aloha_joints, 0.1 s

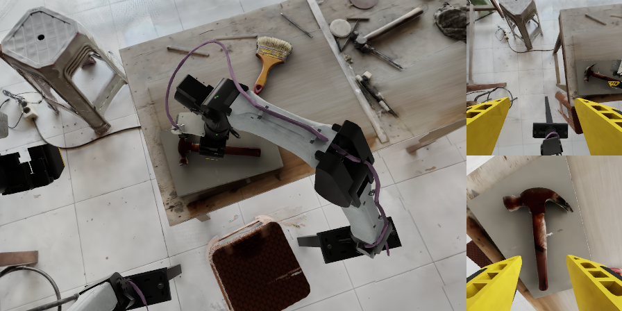R joints 44 128 112 -66 -4 -29, 333 19 92, 6 15 -99, 95 -31 1, 64. L joints 14 77 99 -84 6 11, 272 359 318, 47 0 -88, 2 -100 1, 94. Camera 62 22 817, 28 -6 -96, -21 -98 0
[0.237, 1.350, 1.724, -1.471, 0.110, 0.195, 1.00, 0.760, 2.226, 1.954, -1.147, -0.068, -0.498, 0.68]

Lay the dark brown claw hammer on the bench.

[0.237, 1.350, 1.724, -1.471, 0.110, 0.195, 1.00, 0.769, 2.235, 1.957, -1.159, -0.082, -0.506, 0.67]
